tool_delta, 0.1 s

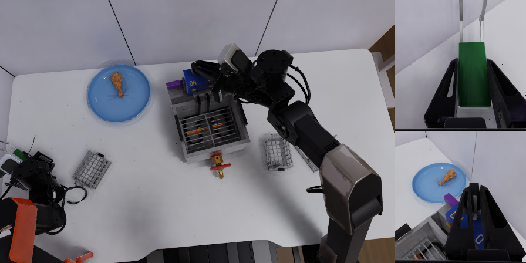R 4 578 317, -84 23 49, 50 -1 87, 10. L -504 791 141, -73 41 54, 60 0 80, 28. Camera 837, 0 96 27, 100 0 0

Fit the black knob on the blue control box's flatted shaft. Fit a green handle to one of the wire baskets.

R496512501500500500490 L500500500500500500472
